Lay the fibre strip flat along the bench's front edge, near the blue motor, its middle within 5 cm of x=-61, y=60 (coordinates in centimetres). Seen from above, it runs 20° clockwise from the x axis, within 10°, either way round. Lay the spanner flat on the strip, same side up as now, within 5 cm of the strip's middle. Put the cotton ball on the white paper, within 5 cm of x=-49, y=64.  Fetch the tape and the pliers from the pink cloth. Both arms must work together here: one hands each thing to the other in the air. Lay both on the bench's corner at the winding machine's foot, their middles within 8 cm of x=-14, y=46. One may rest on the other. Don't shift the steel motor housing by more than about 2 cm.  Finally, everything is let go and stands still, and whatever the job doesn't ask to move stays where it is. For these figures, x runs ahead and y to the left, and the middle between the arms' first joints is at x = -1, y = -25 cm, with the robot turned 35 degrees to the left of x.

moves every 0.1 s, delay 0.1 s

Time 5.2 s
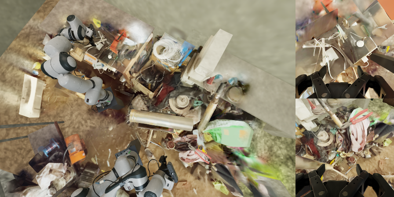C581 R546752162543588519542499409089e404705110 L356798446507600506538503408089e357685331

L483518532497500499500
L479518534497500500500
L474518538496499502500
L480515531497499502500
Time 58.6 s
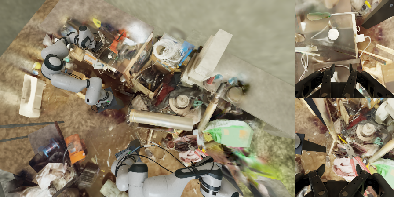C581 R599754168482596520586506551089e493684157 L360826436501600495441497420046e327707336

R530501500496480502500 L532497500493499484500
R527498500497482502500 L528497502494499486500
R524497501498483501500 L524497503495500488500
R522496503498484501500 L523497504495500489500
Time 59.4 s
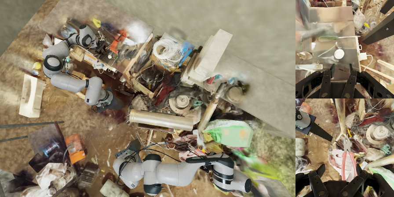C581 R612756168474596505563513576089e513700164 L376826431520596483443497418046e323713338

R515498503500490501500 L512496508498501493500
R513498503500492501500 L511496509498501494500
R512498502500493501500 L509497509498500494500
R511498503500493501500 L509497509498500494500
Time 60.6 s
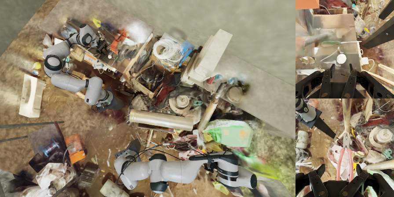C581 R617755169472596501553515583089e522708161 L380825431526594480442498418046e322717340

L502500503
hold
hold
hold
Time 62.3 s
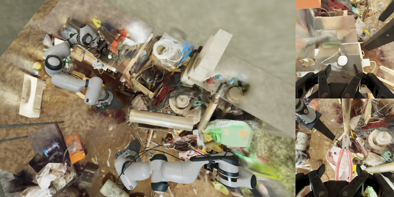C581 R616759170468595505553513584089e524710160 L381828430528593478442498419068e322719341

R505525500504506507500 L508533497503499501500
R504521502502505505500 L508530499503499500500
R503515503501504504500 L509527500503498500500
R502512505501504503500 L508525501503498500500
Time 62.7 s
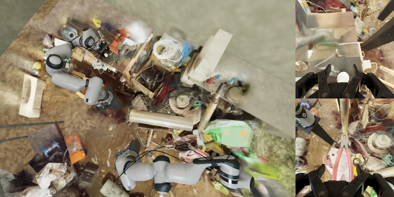C581 R617768169461591512555513583089e529716156 L383836428527594477441497419068e322720343

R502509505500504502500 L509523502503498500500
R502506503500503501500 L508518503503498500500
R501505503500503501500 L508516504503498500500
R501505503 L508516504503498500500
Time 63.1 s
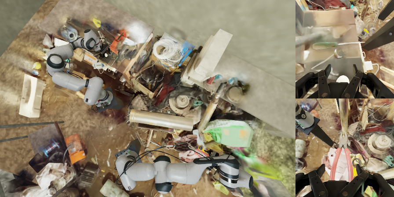C581 R617770169459590513555513582089e530718155 L384840427526594477441497419068e322722344

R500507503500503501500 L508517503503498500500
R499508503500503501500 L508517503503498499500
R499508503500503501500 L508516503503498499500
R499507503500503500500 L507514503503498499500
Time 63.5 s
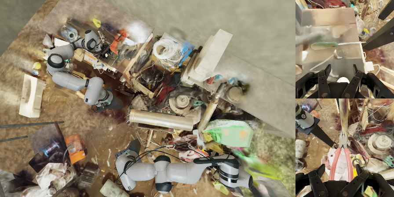C581 R616771169459590513555513582089e530718155 L384842426526594477441497419068e322723345

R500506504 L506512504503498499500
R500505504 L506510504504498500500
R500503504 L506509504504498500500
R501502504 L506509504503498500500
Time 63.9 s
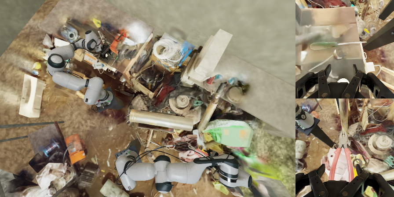C581 R616772169458590513556514582089e530718156 L384843426527594477441497419068e322723345

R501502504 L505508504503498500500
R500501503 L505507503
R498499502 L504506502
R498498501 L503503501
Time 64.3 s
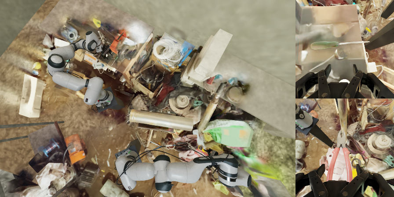C581 R617773170459590514556513581089e529718156 L385844427526594480442499418068e321724345

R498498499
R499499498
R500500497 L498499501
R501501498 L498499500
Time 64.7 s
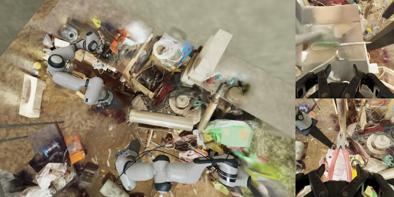C581 R616772171459590515558512581089e528716157 L386845427527594480443499418068e321725345

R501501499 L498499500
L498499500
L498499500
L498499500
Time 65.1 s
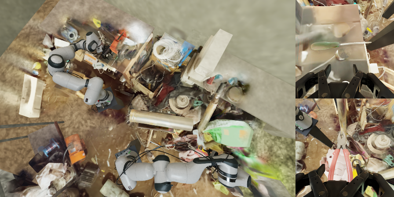C581 R616772170459590514558513581089e528716157 L386845427527594480443499418068e321725345

L498499500
L498499500
L498497501
L497495501
L495489502
L493483503
R502501499 L487479504501503502500
R502501499 L481477503501506503500
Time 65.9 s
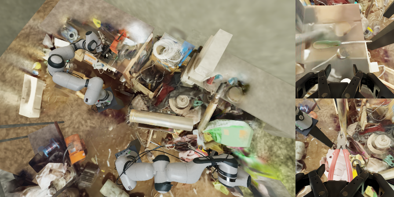C581 R616772171459590514558513581089e528716157 L385844429527595482443500418068e321725345

R502501499 L475482503502509505500
R501501499 L471487503503511506500
L477492500502509505500
L479499500501508504500
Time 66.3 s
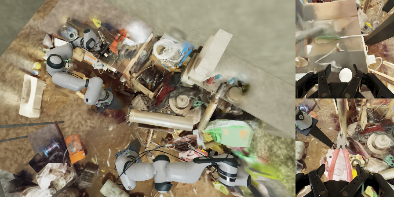C581 R616772171459590514557513581089e528716157 L378839432521596485438501421068e321722344

L482503500500508503500
L485504499500507502500
L488508499499505502500
L492509498499504501500
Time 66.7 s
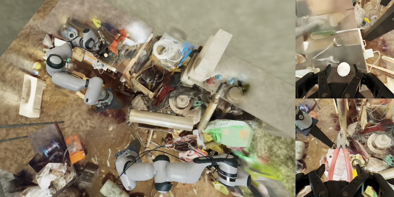C581 R616773170459590514557513581089e528716157 L375840433518597485435501424068e322721343

L494511499499504500500
L496510500499503500500
L499510501499503499500
L501511502499503499500
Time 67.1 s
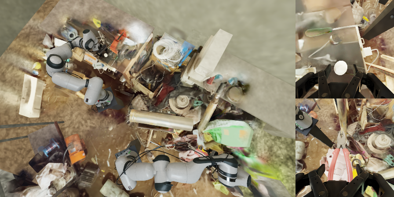C581 R616772170459590514558513581089e528716157 L373842432517597485435499424068e322721343

L502510503499503499500
L503510503499503499500
L503509503500503498500
L503507503500502498500
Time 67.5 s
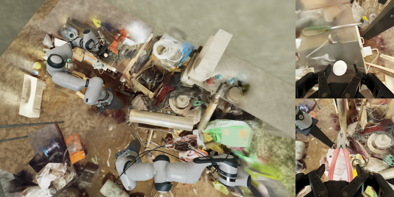C581 R616772170459590514558513581089e528716157 L372844432516597484434498425068e322722344

L503506502500502498500
L503505503
L503504503
L503504503
L503504503
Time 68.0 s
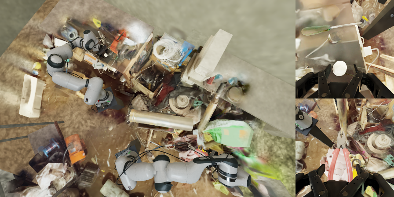C581 R616772170459590514558513581089e528716157 L372844432516597484434498425068e322723344

L503503502
L502502501
hold
hold
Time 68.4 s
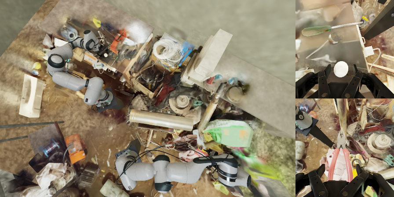C581 R616772170459590514558513581089e528716157 L373845433517597484433500426068e321724345

hold
hold
R500500500500500500460 L499499499500500500460
R500500500500500500460 L499499499500500500460
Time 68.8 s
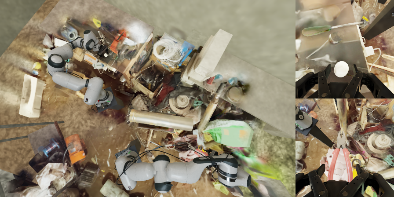C581 R616772170459590514558513581088e528716157 L373845433517597484433500426066e321724345

R500500500500500500460 L499499499500500500460
R500500500500500500460 L499499499500500500460
R500500500500500500460 L499499499500500500460
R499502500500500501460 L499499499500500500463
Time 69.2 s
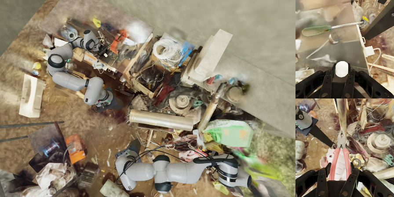C581 R616772170460591514558513581059e528716157 L373845433517597484433500426032e321724345

R499502500500500501460 L499499499500500500468
R499502500500500501460 L499499499500500500468
R499502500 L499499499500500500468
R499502500
R499502500
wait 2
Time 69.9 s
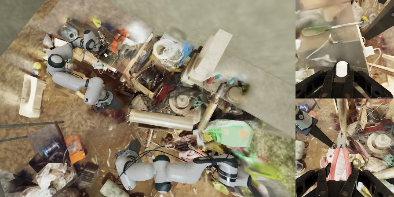C581 R616772170460590514557513581059e529716157 L373845433518597484433500426032e321724345

hold
hold
R499501500 L501498499
L501497499
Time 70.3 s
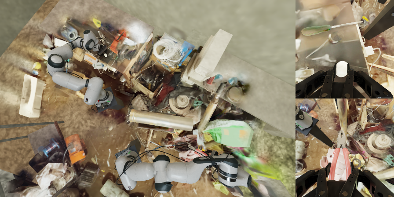C581 R616772170459590514557513581059e529717157 L373845433518597484433500426032e321724345

R499499500 L500489500
R499497500 L498481502
R498492501 L493471506499501500490
R498487501 L488463509498502501490
R496481501 L481465517498504501490
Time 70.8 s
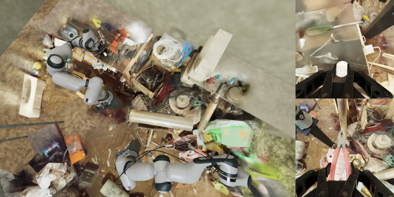C581 R616772170459590514557513581059e529717156 L371840436517597486432501426032e321723344

R494475502 L476469525497506501490
R493473502 L479478523497506500490
R492469502 L479487527497507499490
R492466503 L479493531496508499490
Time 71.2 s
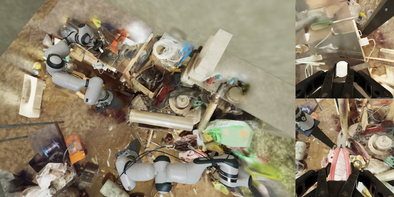C581 R615770170457589514556515581059e529717156 L363832442514598486428500430032e323721345

R491462503 L479497535496509498490
R487457504 L478504539496510497490
R484454504 L479510540496510497490
R485458503 L486513531495507496490
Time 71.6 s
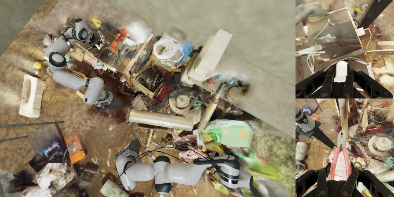C581 R613766171457589514556514581059e529716155 L355829451511598485422499437032e325723349

R481458505 L491521525495505497490
R478460506 L495527519496504497490
R479466506 L498525513496503497490
R478467506 L500526508497502498490
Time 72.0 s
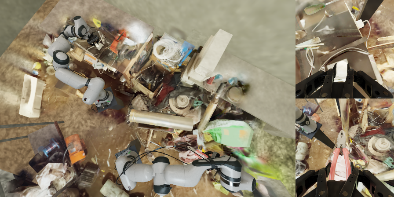C581 R611759171458590513556514581059e527713155 L350833458512598483419500442032e327729356

R478469505 L501524504497501499490
R479470504 L501523503
R480472503 L501521503
R481473503 L501518504
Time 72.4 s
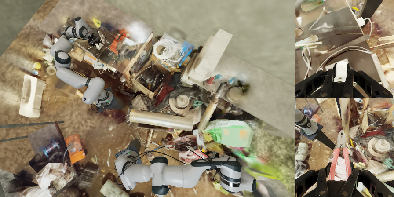C581 R607754173458590513556514582059e524709157 L350839458513597482418500443032e327733358

R482475502 L501517504
R482475502 L501516505
R483476502 L502515505
R484477501 L502514505
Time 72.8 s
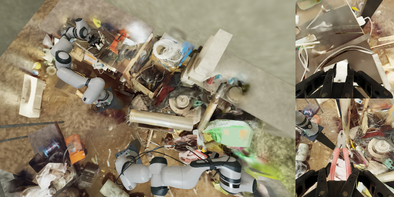C581 R606752174458590513556514581059e522707157 L350841458513597481418500443032e327735358

R484478501 L502513506e502515507
R486480500 L502512506
R487482500 L502510506
R488483500 L504509505
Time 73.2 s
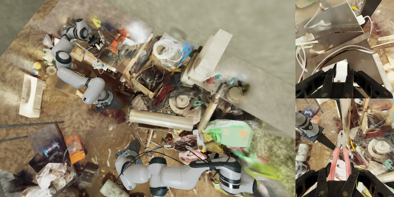C581 R604750174458590513556514581059e521706157 L349843458513597481418499443032e327736359

R489483500 L504507505
R489483500 L504507505
R489483499 L504506505
R490484499 L504504503
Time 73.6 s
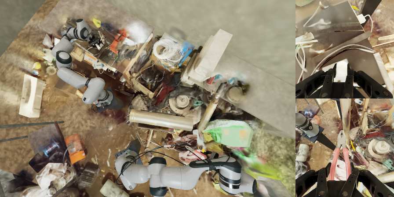C581 R603749174458590513556515581059e520704157 L350844459513597481417500444032e327737359

R493488499 L502502501
R496494499
L498498498
R503504499 L498497497
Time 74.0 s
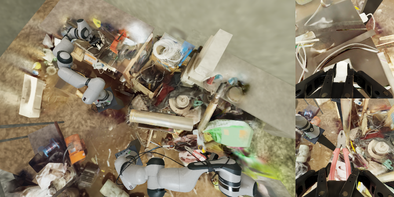C581 R601745174459590514557514581059e517701157 L351845460514597481418500443032e327739360

R505505500 L499498498
R505503500 L500499498
R504501501 L500499498
R504501501
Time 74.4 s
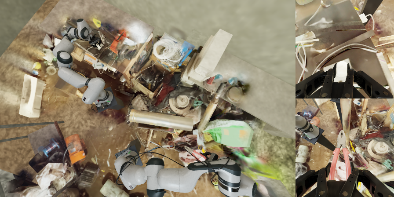C581 R601746174459590515558513580059e516701157 L350845460513597480418500443032e327739360

R503500500
R503500500
R503500500
R503500500
R503500499
R502499499
R501499498
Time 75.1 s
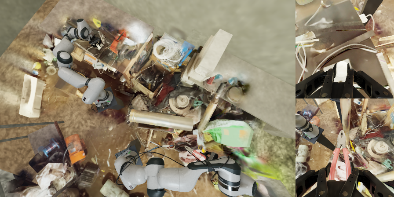C581 R602746174459590514557513581059e517701158 L351845460513597480418500443032e327739360

R500499498
R500499498 L499499499
L498499499
hold
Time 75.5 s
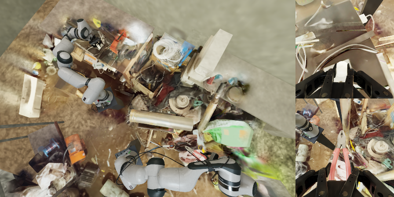C581 R602746174460591514558513581059e517701157 L351844460513597480418499443032e327739360

R498500501
R497500501
R497499502
R498499501
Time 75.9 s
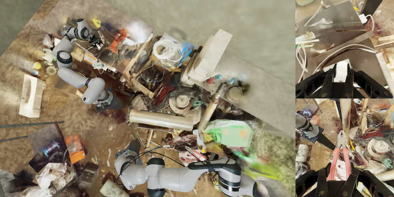C581 R602746174460590514558514581059e517702157 L350844459513597480418499443032e327739360

R498499501
hold
hold
hold
L501500501500500500540
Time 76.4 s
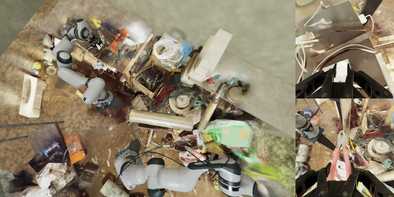C581 R602746174459590514557514581059e517702157 L350844459513597480418499443032e327739360

L501500501500500500540
L501500501500500500540
L500500501500500500532
L500500501500500500523
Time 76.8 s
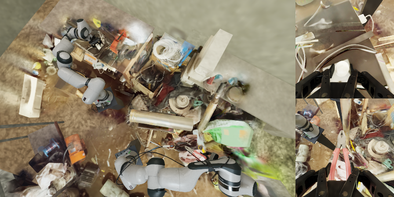C581 R602746174459590514557514581059e517702157 L350844459513597480418499443057e327739360

L500500501500500500514
L500500501500500500506
hold
hold
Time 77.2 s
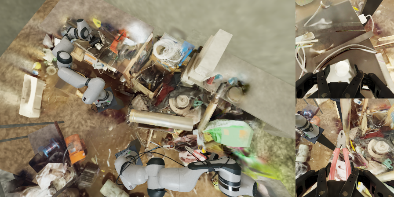C581 R602746174459590514557514581059e517702157 L350844459513597480418499443072e327738360

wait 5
R499500501 L501499501
R498499501 L501497501
R494494502 L501487501
R491490504 L500478501
R487484505501501499490 L503465496
R484481507 L507455490500499499500
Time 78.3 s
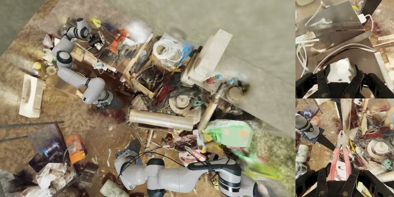C581 R601744174459590514557513581059e516701157 L350842460512597481418499443072e327737360

R485484507 L508460486
R483483509 L512462475500499500500
R482482509500502499490 L515465466
R481482509 L518466461500498499500
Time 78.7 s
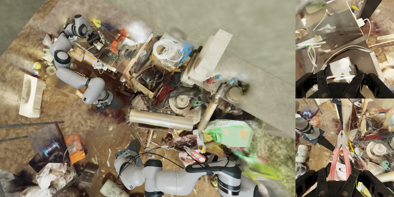C581 R596738176460590516557511581059e512696157 L352830459510598483418499443072e327729356

R480480509500503499490 L520466457501498500500
R480480509500503499490 L521467455
R480480509500503499490 L523468455503498501500
R484486507 L519476464503498500500
